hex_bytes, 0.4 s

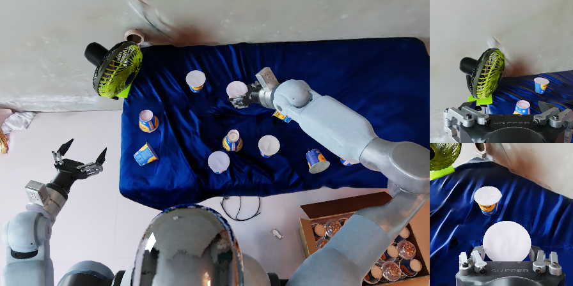R 79 1062 656, -46 74 49, 73 0 68, 69. L -355 950 421, 27 31 91, 96 -2 -28, 104. Camera 1159, 0 91 41, 100 0 0

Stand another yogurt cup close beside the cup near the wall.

9FE85EA128697FB79DA33800800800800800800000
